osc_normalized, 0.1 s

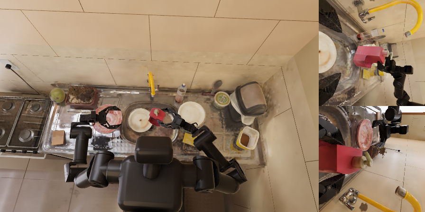R 381 -11 206, 44 86 -26, 89 -38 24, 66. L 361 229 173, 18 -96 -23, -98 -14 -16, 94. Camera -27 -31 1337, 38 2 -92, 5 -100 0

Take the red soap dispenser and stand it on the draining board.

[-0.026, 0.090, -0.034, -0.045, -0.013, 0.107, 0.47, 0.034, -0.139, 0.039, 0.042, -0.053, -0.096, -1.00]
